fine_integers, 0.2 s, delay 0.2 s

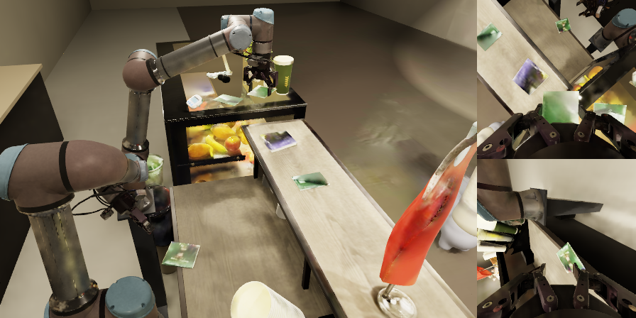R 61 22 113, 57 -60 -57, -12 62 -78, 62. L 578 330 465, 0 0 -100, -71 70 0, 81. Camera 131 -857 1019, 24 78 -58, 96 -28 1
6108,2165,11317,-4971,23668,-10839,6216,57845,32961,46512,12059,-28989,52,8070

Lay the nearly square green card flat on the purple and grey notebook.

7125,-1337,2072,-10691,16697,-14186,6178,57843,32962,46505,12049,-28991,44,4100
